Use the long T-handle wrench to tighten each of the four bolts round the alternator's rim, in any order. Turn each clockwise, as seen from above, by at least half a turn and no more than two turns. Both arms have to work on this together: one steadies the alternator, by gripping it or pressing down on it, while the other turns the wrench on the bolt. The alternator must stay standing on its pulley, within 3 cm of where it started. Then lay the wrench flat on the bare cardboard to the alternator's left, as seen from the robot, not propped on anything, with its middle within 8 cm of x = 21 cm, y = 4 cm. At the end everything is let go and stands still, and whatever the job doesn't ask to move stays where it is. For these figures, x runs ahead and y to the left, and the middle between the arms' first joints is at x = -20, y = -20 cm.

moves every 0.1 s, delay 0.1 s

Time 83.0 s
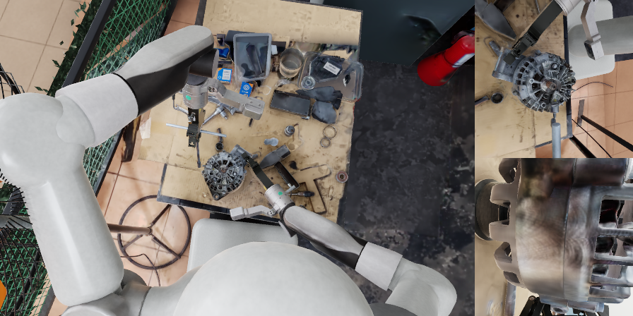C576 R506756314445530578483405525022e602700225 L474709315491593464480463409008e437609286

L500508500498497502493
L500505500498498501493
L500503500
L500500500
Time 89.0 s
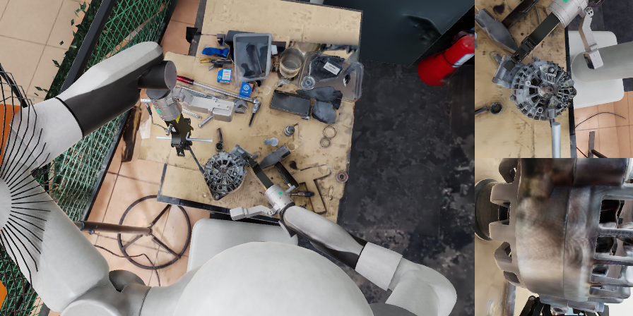C576 R506756314445530578483405525022e602700225 L468714310515593468480471406008e410619279

L509494482514501508493
L508496484512501507493
L507497488510501505493
L504498493505501503493
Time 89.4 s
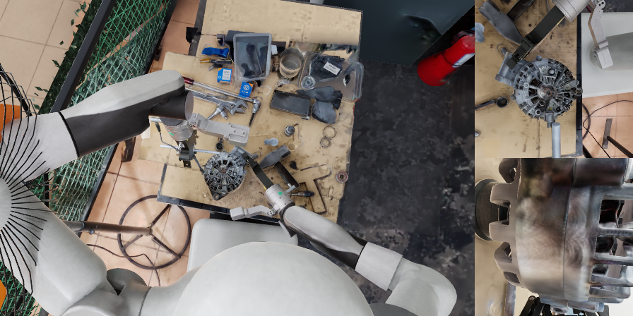C576 R506756314445530578483405525022e602700225 L472713304505599485482486403008e409615276

L503499495504501502493
L504499494505500503493e499502500
L504499493506500503493
L504500494505500502493
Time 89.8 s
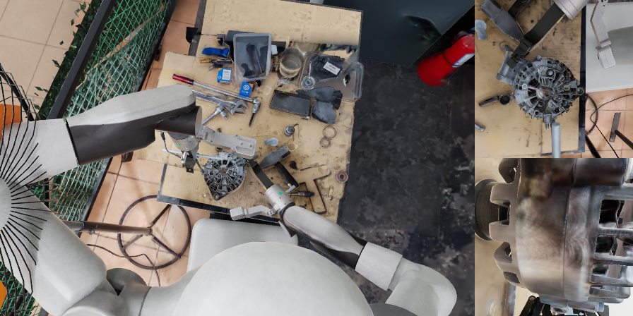C576 R506756314445530578483405525022e602700225 L473712302500600493482493402008e409614276

L504500494504500502493
L504500495505500502493
L503500496504501502493
L502500498e505493500
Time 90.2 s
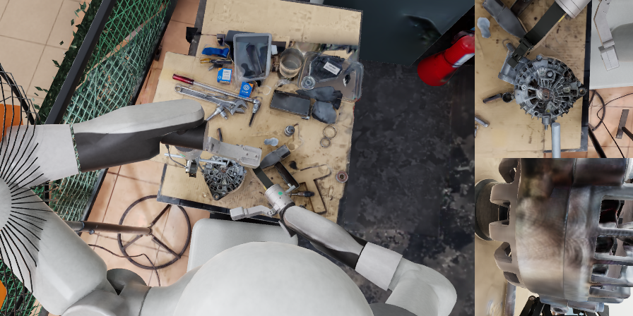C576 R506756314445530578483405525022e602700225 L474712300497600499483499401008e409615277

Le504493500
hold
hold
hold
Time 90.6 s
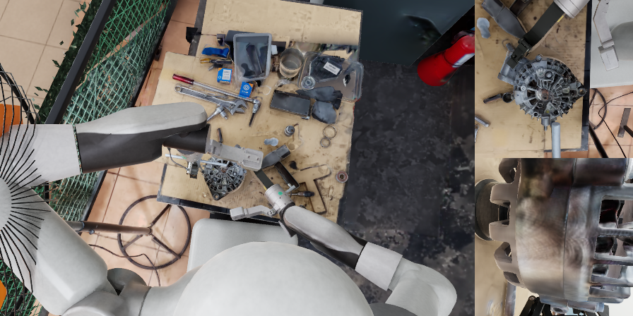C576 R506756314445530578483405525022e602700225 L475712299496600500482499402008e410614277

L500501500
L500502500
L500502501
L500502500
L500502501e504494500
L500503501e504493500
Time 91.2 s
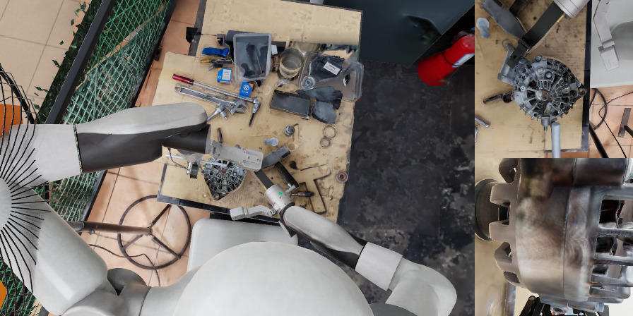C576 R506756314445530578483405525022e602700225 L475713299497600500482500402008e410614277

L500500500
hold
hold
hold
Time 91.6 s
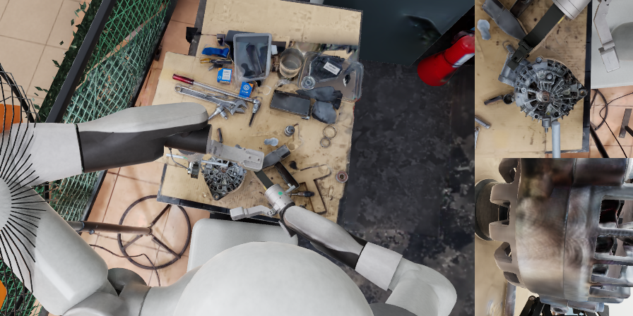C576 R506756314445530578483405525022e602700225 L475713299497600500482500402008e412611277

hold
L500500500500507500493
L500500500500514500493
L499500500500524500493
L498499500500533500493
L497499500501538501493
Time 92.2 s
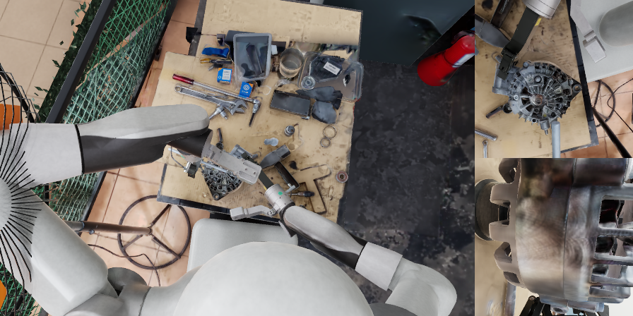C576 R506756314445530578483405525022e602700225 L475713299497600501456500410008e413609276

L498499500501540501493e494501497
L498499500501542500493e491507498
L500500500500542499493
L499500499500541500493
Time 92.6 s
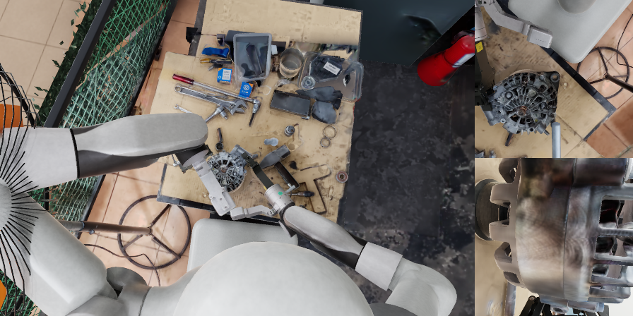C576 R506757314445530578483405525022e602700225 L475712299498600504412500452008e412608274

L499500500500540500493
L498500500500537500493e489512499
L498500500500533500493e487515500
L499500500500530500493
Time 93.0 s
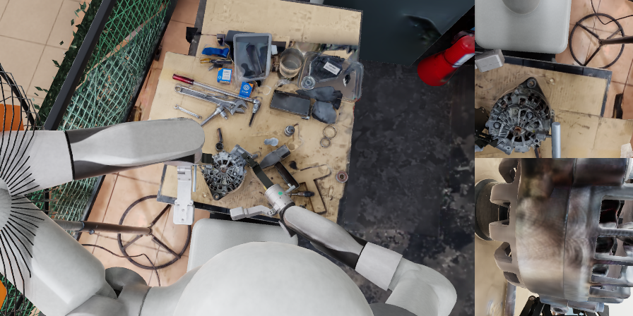C576 R506757314445530578483405525022e602700225 L475712299500600505400500508008e409609274

L499500500500529500493
L498500501500527500493
L498500501500525500493e489516500
L498500501500524500493e489518500
